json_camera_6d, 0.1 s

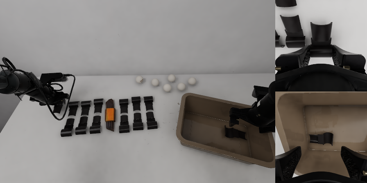R 368 116 524, 13 53 84, -95 -18 26, 84. L -353 46 689, -1 32 95, -100 6 -3, 42. Camera 586, -2 -66 -75
{"right": {"position": [0.368, 0.116, 0.524], "rotation": [-0.290, 0.826, -0.484, -0.948, -0.179, 0.262], "gripper": 0.084}, "left": {"position": [-0.353, 0.046, 0.689], "rotation": [0.072, 0.944, -0.323, -0.997, 0.064, -0.035], "gripper": 0.042}}

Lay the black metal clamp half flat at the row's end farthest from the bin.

{"right": {"position": [0.369, 0.115, 0.524], "rotation": [-0.414, 0.787, -0.457, -0.901, -0.283, 0.329], "gripper": 0.062}, "left": {"position": [-0.352, 0.051, 0.696], "rotation": [0.070, 0.944, -0.324, -0.998, 0.063, -0.030], "gripper": 0.038}}
